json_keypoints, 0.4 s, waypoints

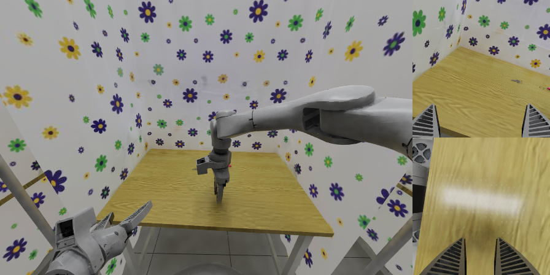R 380 -28 54, 0 0 -100, 99 15 0, 42. L 209 266 169, 92 2 -38, 13 -95 28, 119. Base. Camera -122 22 594, 90 1 -44, 1 -100 1
{"right": {"points": [379.7, -28.3, 173.5, 349.1, -32.9, 53.5, 410.5, -23.6, 53.5]}, "left": {"points": [98.3, 264.2, 215.4, 218.3, 199.9, 188.8, 200.0, 332.5, 150.1]}, "base": [0.0, 0.0, 0.000]}

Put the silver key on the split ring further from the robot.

{"right": {"points": [380.0, -28.2, 173.5, 348.5, -32.5, 53.7, 410.0, -23.1, 53.3]}, "left": {"points": [98.3, 264.2, 215.2, 218.3, 200.0, 188.5, 200.0, 332.4, 149.9]}, "base": [18.5, 5.0, 0.003]}
